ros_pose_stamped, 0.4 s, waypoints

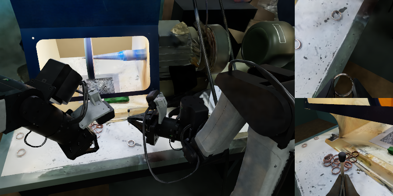R 322 -57 100, 51 85 -17, 83 -53 -17, 2. L 230 53 126, 21 -43 -88, -85 -53 6, 22. Camera -78 -2 564, 72 -17 -68, -16 -98 7
right_pose: {position: {x: 0.3224, y: -0.0569, z: 0.1001}, orientation: {x: -0.695, y: -0.318, z: -0.532, w: 0.365}}
right_gripper: {position: 0.0020}
left_pose: {position: {x: 0.2298, y: 0.0532, z: 0.1265}, orientation: {x: 0.851, y: -0.465, z: 0.200, w: 0.142}}
left_gripper: {position: 0.0221}

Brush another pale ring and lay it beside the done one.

right_pose: {position: {x: 0.2829, y: -0.0207, z: 0.0874}, orientation: {x: -0.677, y: -0.370, z: -0.480, w: 0.418}}
right_gripper: {position: 0.0000}
left_pose: {position: {x: 0.2803, y: 0.0549, z: 0.1380}, orientation: {x: 0.807, y: -0.532, z: 0.185, w: 0.174}}
left_gripper: {position: 0.0000}
